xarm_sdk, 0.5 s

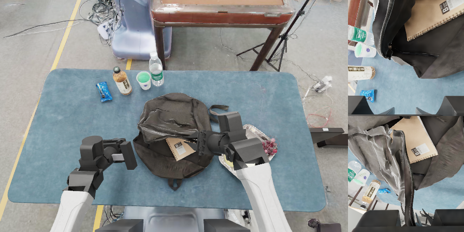R 378 -57 257, 30 50 -81, -95 15 -26, 11. L 395 221 154, 63 -32 -71, -77 -20 -60, 34. Camera 200 -17 885, 39 1 -92, -1 -100 -1
right.set_servo_cartesian([378.3, -57.3, 256.6, -162.1, 31.3, -89.5])
right.set_gripper_position(123)
left.set_servo_cartesian([394.9, 220.6, 154.4, -139.6, -22.0, -92.9])
left.set_gripper_position(392)

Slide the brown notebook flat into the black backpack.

right.set_gripper_position(0)
left.set_servo_cartesian([380.3, 239.2, 150.5, -140.8, -23.9, -92.5])
left.set_gripper_position(400)
